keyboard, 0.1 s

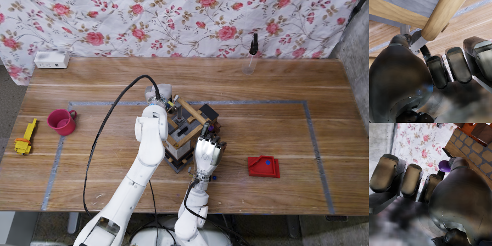R 83 853 462, 14 28 95, -31 92 -23, 16, tips 3 -158 236, 3 -184 238, 9 -150 145, 31 -152 139, 49 -153 126. L -46 883 570, 22 96 15, -39 -5 92, 20, tips -31 156 224, -30 186 222, -17 159 128, 3 163 122, 21 171 111. Camera 1041, 0 87 49, 100 0 0

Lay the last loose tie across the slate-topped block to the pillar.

R> f1 x16 L> z3
